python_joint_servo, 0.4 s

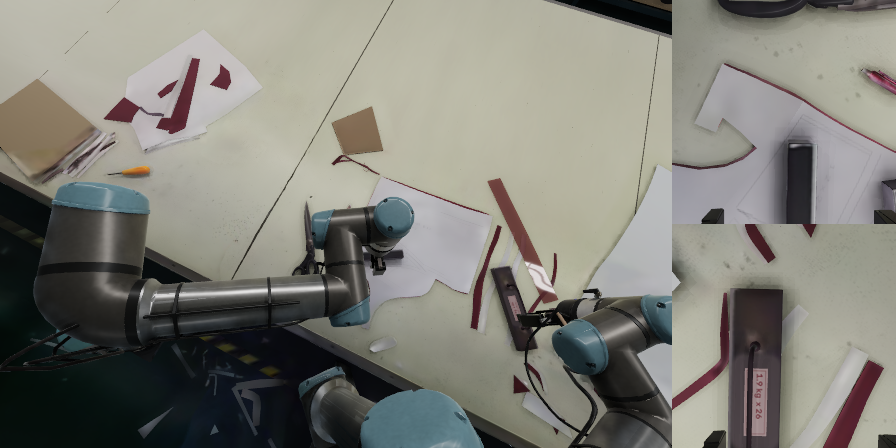R joints 45 -73 96 -113 -90 -79, 511 -667 159, 0 1 -100, -56 83 0, 88. L joints 31 -53 69 -105 -90 1, 490 -205 141, 0 0 -100, 87 50 0, 87. Camera 294 -178 920, 28 13 -95, 42 -91 0
right.servo_j([0.793, -1.272, 1.673, -1.972, -1.568, -1.370])
right.gripper.move(0.088)
left.servo_j([0.542, -0.930, 1.203, -1.838, -1.571, 0.022])
left.gripper.move(0.087)

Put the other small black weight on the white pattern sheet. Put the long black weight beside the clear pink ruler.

finish()
